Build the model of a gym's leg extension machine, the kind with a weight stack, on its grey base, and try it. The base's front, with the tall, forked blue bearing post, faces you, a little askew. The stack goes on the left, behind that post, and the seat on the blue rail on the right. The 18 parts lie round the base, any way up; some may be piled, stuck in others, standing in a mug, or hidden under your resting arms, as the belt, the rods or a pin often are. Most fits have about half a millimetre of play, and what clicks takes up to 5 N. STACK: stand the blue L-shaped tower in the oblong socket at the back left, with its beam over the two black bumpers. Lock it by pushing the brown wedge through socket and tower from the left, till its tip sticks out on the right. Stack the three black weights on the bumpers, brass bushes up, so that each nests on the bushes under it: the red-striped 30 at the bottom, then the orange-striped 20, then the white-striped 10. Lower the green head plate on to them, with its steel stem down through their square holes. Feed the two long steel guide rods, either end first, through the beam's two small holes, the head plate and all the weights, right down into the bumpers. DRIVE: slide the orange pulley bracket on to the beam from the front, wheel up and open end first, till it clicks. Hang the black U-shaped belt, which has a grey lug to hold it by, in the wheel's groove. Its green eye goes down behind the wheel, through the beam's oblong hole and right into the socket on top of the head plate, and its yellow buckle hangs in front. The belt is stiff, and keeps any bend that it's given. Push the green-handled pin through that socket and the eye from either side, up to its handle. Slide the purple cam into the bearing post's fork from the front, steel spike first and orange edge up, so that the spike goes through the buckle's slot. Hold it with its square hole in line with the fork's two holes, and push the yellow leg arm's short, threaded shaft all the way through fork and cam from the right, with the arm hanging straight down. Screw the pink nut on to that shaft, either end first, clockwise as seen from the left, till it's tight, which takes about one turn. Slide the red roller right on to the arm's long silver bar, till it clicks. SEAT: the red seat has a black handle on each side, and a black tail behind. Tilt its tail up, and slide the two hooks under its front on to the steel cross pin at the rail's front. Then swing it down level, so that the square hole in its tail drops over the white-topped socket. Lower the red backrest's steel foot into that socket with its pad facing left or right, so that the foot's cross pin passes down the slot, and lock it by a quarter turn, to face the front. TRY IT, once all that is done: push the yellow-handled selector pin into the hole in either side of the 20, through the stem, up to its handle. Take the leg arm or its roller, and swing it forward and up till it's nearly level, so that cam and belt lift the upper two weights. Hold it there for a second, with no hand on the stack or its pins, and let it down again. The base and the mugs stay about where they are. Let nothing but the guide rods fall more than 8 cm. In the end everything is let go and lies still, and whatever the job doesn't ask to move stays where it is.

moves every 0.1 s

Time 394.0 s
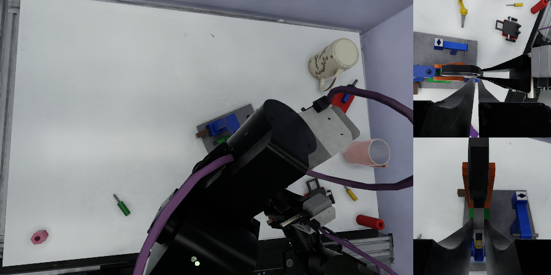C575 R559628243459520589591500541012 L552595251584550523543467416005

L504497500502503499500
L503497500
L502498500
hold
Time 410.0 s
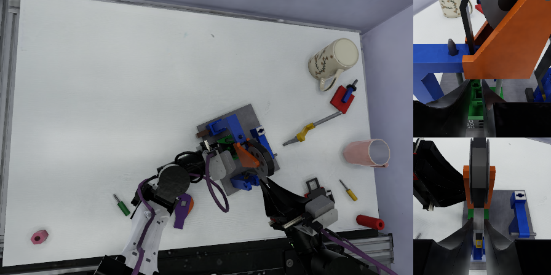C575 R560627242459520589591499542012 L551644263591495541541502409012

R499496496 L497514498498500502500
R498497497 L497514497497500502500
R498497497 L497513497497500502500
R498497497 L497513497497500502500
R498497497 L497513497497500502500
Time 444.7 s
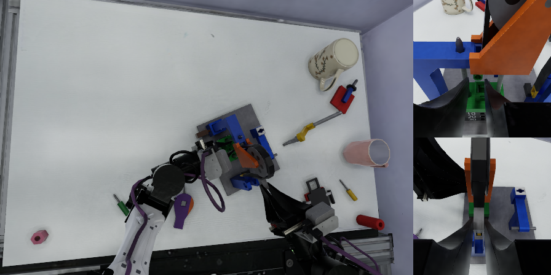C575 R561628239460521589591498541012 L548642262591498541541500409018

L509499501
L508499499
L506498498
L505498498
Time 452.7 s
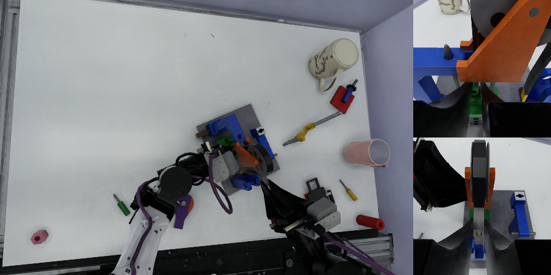C575 R560626242460520589591499541012 L551642261591499541541499409009

L500500500501500500495
L500499500501500500495
hold
hold
hold
L499500501500500499506
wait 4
R500499501 L500502500
R499497501 L499504501
R499495501 L499506501501500500500
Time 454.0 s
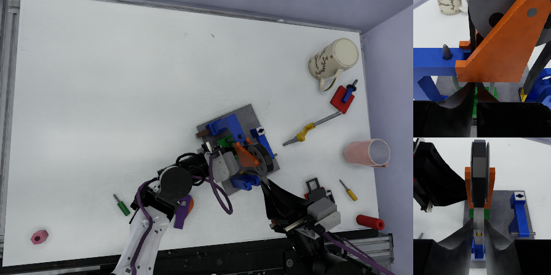C575 R560626242460520589591499541012 L551642261591498541541499409004

R499493502499499500490 L499508501
R499491502 L498510501
R499489502 L498512501
R498487501 L498515501
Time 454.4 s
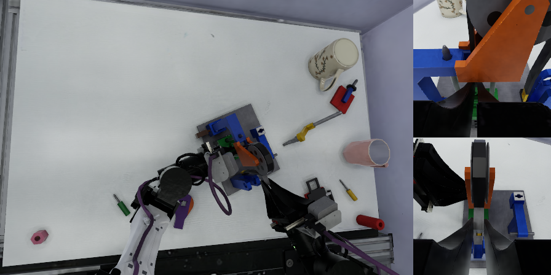C575 R560625242460521589591499541012 L551642261591496541541501409004

R498486501 L497517500
R498484501 L497519500
R497482501 L497520500497499502500
R497483501 L497520499496499503500
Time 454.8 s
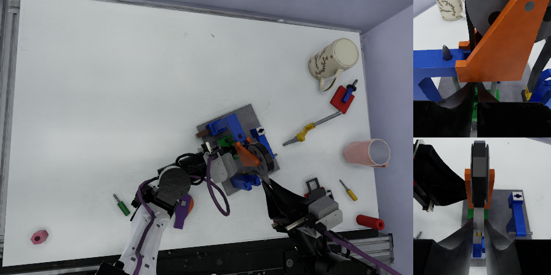C575 R560624242460523589591498541012 L551642261592494540540502408004

R497484501 L497520499496499503500
R497487501 L497521498495499503500
R498487501 L497521499495499503500
R498487501 L497520499495499503500
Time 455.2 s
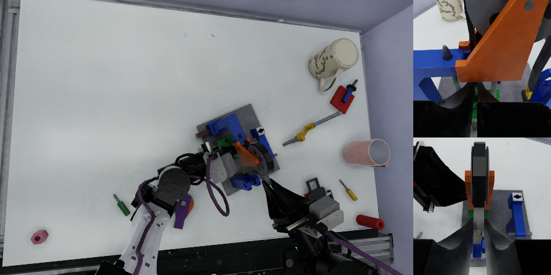C575 R560624242460523589591498541012 L551642261592494540540503408004

R497487501 L497520498495499503500
R497488501 L497520498495499503500
R498490500 L497520499495499503500
R499494500 L497520499495499503500
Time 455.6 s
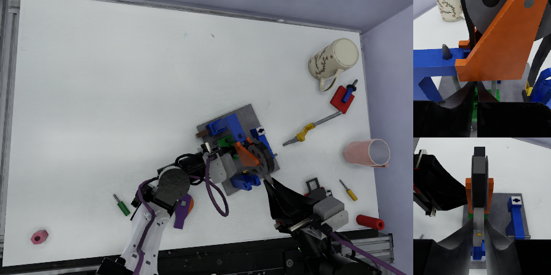C575 R560621242460522589591498541012 L551643261592494540540503408004

R499497500 L497519499495499504500
L497515498495499503500
L497514498495499503500
L497514498495499503500
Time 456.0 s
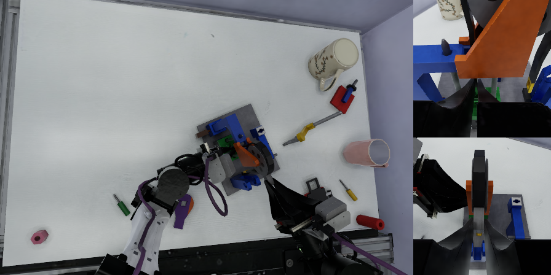C575 R560620242460521589591499542012 L551644261591494540540503409004

L498514499495500503500
L499512499495500503500
L499512499496500503500
L499511499496500503500
L499510499496500503500
L499510499496500503500
L499510499496500503500
L499510499496500503500
L499510499496500503500
L499510499496500503500
L499510499496500503500
L499510499496500503500
L499510499496500503500
L499508499496500503500
R500501500 L499507499496500503500
L499506499496500503500
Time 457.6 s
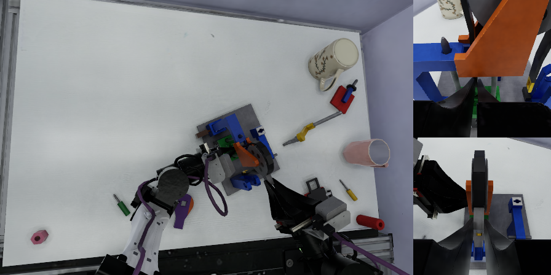C575 R560620242460521589591499541012 L551644261591494540541502409004

L499504499496500503500
L499503500496500503500
R500501499 L500501500496500503500
R500503499 L499496501
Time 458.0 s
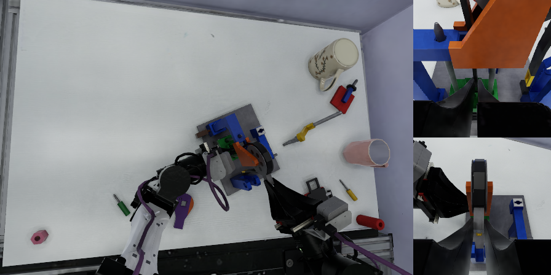C575 R559620243460520589591501541012 L551647260592500540540498408004

R501504499499500499490 L498491502
R501504500 L498492502
R501504500 L497493501
R500505499 L497494501
R501505499 L498495501
R501505499 L498496501
R501505499 L499498501
R501505499 L499499501
R501505499 L499501501
R501505500 L499501501
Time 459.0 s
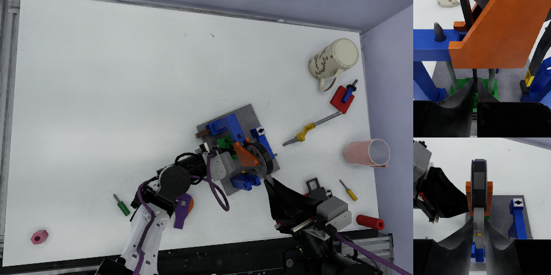C575 R559620243460520589591501541012 L551647261592500540540498409004

R501505499
R501505499 L499501501
R501505499
R501505499
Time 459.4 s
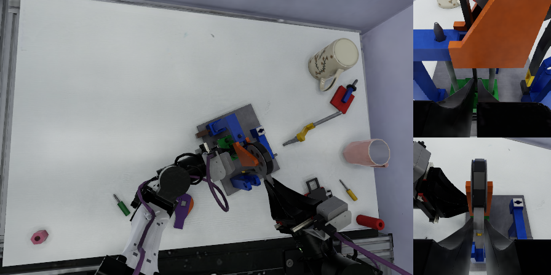C575 R559620243460520589591501541012 L551647261592499540540499408004

R501504500
R501504499
R501504500
R500504499
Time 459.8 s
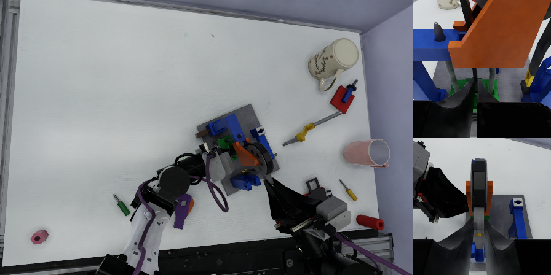C575 R559620243460520589591501541012 L551647261592499540540499408004

R501503499
R500503499
R501503500
R501503500
R501503500
R500502499
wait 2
R501502500
hold
R501502500
hold
R500501500500500500520
R499499500500500500520
R499499500500500500518
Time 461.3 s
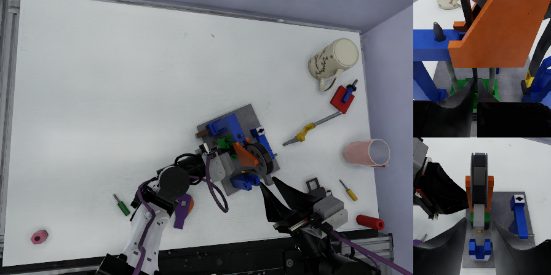C575 R560623242460523589591501541030 L551647261592499540540500408004

R499494502
R499489502503500502500
R498488502504500503500
R500487496504499502500
R502486490503499502500
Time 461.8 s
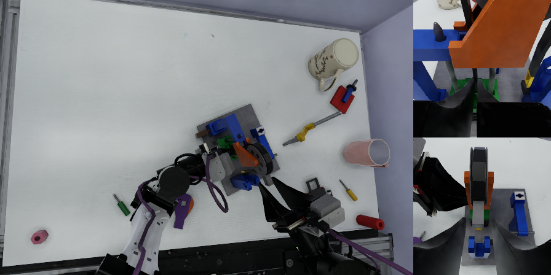C575 R560623242460524588591500542031 L551647261592499540540500408004

R504485485503500503500
R507487484503500502500
R509491487502502501500
R509495492502503500500
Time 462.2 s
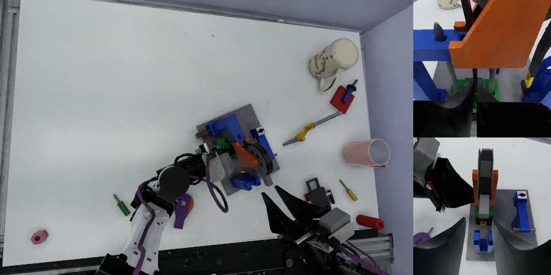C575 R560620237457522588590502544031 L551647261592499540540500408004

R508496493501503500500
R508496493
R508495492
R508494492
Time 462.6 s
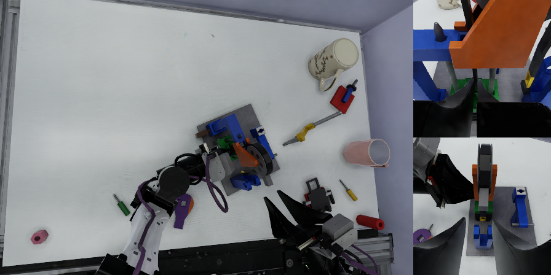C575 R561620234457522588590502543031 L551647261592499540540500408004

R507495494
R506496497
R505497499
R504497500
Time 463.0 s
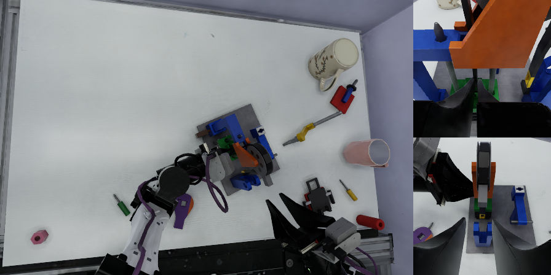C575 R562620233458522588590501543031 L551647261592499540540500408004

R503497500
R503496500
R503496500
R502496500
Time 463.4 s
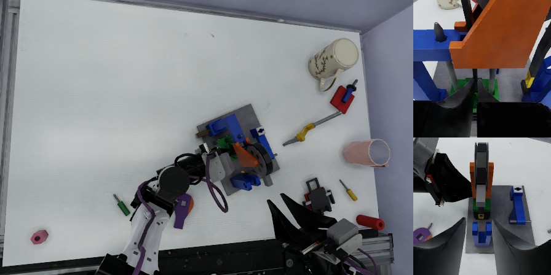C575 R563619233459521589591502542031 L551647261592499540540500408004

R501498500
hold
hold
hold
L500500501500500500514
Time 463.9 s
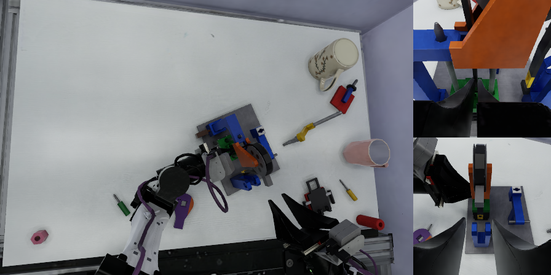C575 R563619233459521589591502541031 L551647261592499540540500408004

L500500501500500500506
hold
L502496499
L502497498
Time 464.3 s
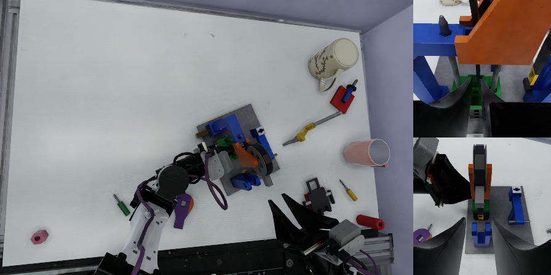C575 R563619233459521589591502541031 L550648261591500541541499409010

L502497498
L502497498
L502497498
L502497498
L502497499
L502497499
L502497499
L502497499
L502497499
L502497499
L502497499
L502497499
L502497499
L502497499
L501497499
L498495499502500499500
L495493499
L491492496
L486491494
L481489493
L479489492
L482486494503500498500
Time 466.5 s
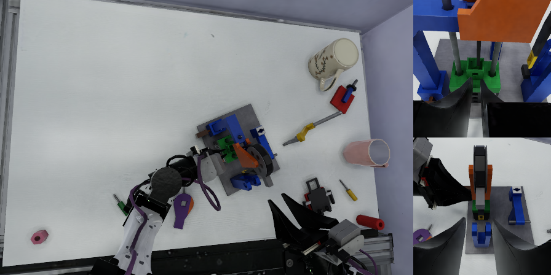C575 R563619233459521589591502541031 L545652259591505542542495409009

L487476495507501496500
L492471498509501495500
L492470498509501495500
L492471498509501495500
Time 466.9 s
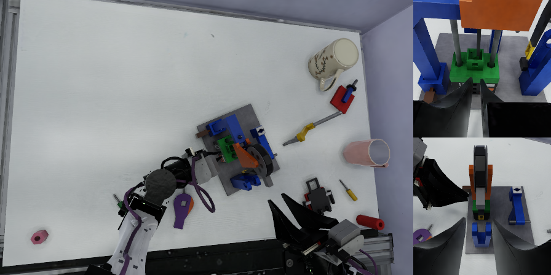C575 R563619233459521589591502541031 L543652257591505542542494409009

L490471498509500495500
L489471498509500495500
L492472498509500495500
L495472500509501495500
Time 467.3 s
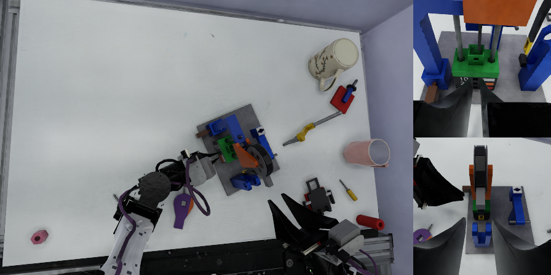C575 R563619233459521589591502541031 L540651256591505542542494410009

L497473500509501495500
L498473501509501495500
L498473502509500495500
L498474502509500495500
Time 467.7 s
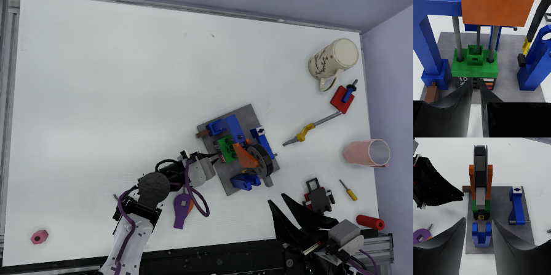C575 R563619233459521589591502541031 L540650256591504542542495409009

L498475502508500496500
L499481501507500496500
L500488500504500498500
L500496500
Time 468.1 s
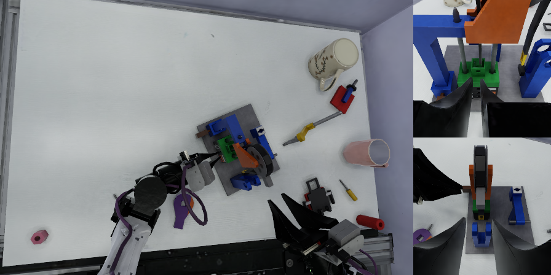C575 R563619233459521589591502541031 L540645257591498542542500409009

hold
hold
hold
R504492499499495500500 L503501500495499500534
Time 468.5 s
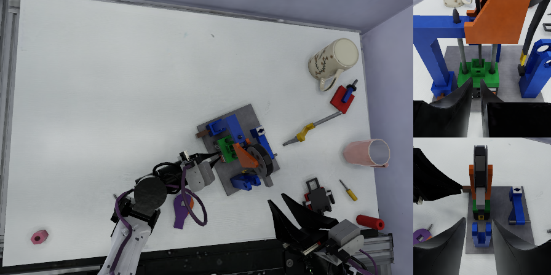C575 R563619233459521589591502542031 L540644257591498542542500409014

R507484497497491501500 L506502500491497500534
R515474490496485502500 L509503499484495500524
R520464482495481502500 L512506499479493500500
R515465481496482502500 L512507500480494500500
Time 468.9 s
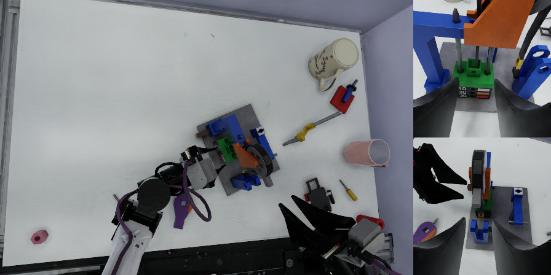C575 R568612232449521583586506551031 L541644255590502544544490411043

R515469473496480501500 L511508502480493501500
R515479467495479499500 L509507504480492501500
R517485465495479498500 L510504504481492501500
R519481460496479500500 L510502503482492501500
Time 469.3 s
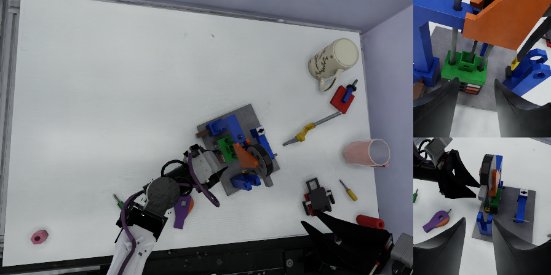C575 R573605225435521573576510564031 L543647254587510548549474417043

R519480456497479501500 L509503502482491501500
R519481452497479500500 L508504501482491502500
R519483449497479501500 L506506499480489503500
R519485447497480501500 L504506499479488503500
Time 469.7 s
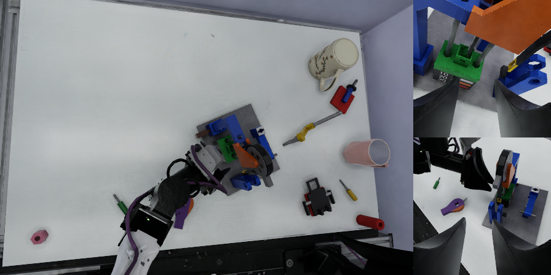C575 R580599214424520562565512575031 L544649253583520553556461427043

R514491457498484501500 L503505500483490503500
R509494462498486500500 L500507498482488504500
R506495467498488500500 L498510497480487505500
R505494476499492500500 L495511493478485506500
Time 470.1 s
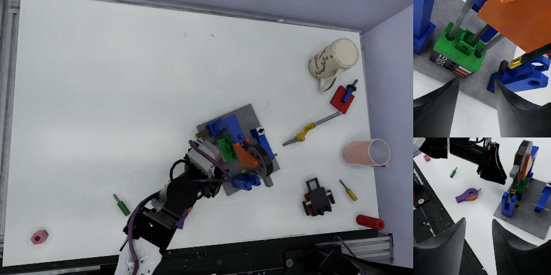C575 R582599205417522552555514582031 L543652251576532556564451441043

R505492483500495501500 L491511492478483506500
R504492489501497501500 L486514491478482508500
R504492492 L482517490478481509500
R504491493 L479518488479480510500
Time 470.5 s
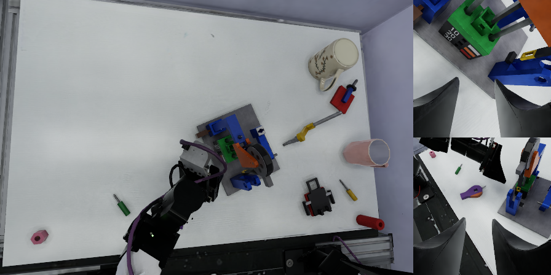C575 R583599203416522549553515584031 L538656247565547560575444463043

R504490493 L476518487480480511500
R504491494 L473517485481479511500
R503494496 L470516483481479512500
R502499499 L467515482482478513500
